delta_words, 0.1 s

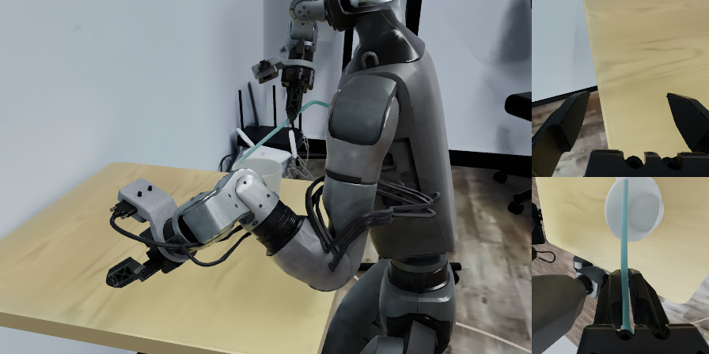R 50 328 1095, -14 87 -48, 7 49 87, 6. L -180 418 704, -66 62 42, 51 -3 86, 82. Camera 508, 0 38 92, 100 0 0

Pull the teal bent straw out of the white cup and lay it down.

R left 3 up 1 away 1 tipleft 1 close 6 L right 0
